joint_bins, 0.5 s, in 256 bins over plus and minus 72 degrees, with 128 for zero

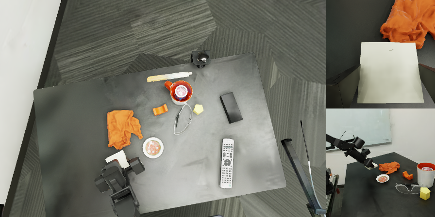R joints 14 75 33 -10 0 -1, 311 77 64, 59 15 -79, 25 -97 1, 71. Camera 301 -119 1211, 16 -3 -99, -22 -97 -1

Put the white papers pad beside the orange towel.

129 125 124 129 129 129 190
